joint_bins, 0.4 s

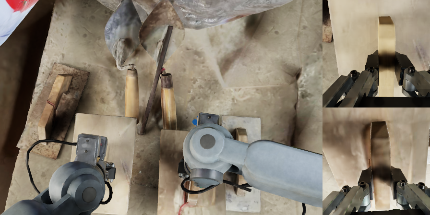R joints -24 66 -54 97 129 -11 79, 284 -5 113, -2 1 -100, -8 -100 -1, 21. L joints 75 -45 4 -114 -77 39 -53, 307 222 118, 33 1 -94, -4 -100 -3, 19. Camera 98 65 1189, 32 2 -95, 6 -100 0

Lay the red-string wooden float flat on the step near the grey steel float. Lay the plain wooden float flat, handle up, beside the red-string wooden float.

132 140 112 108 141 137 117 0 121 126 148 136 107 117 116 0
